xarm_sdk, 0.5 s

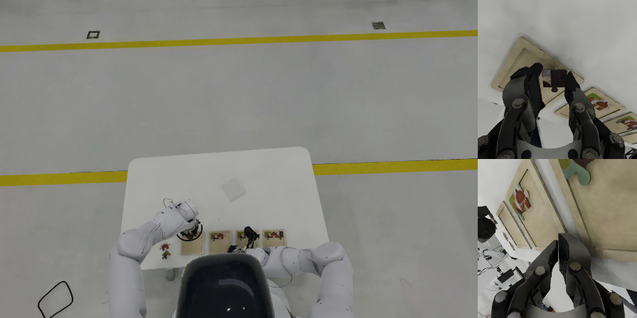R 357 12 12, 41 55 -73, -44 -58 -69, 0. L 451 181 37, -1 1 -100, 61 -79 -1, 24. Camera 27 -28 1445, 50 -2 -87, -7 -100 -1
right.set_servo_cartesian([357.3, 12.3, 12.4, -136.7, 0.1, -37.0])
right.set_gripper_position(0)
left.set_servo_cartesian([451.1, 181.1, 37.4, -179.2, -0.2, 37.9])
left.set_gripper_position(180)

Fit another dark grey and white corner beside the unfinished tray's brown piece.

right.set_servo_cartesian([357.5, 12.5, 12.5, -136.7, 0.1, -37.1])
left.set_servo_cartesian([431.0, 34.8, 28.9, -178.9, 0.1, 3.0])
left.set_gripper_position(152)
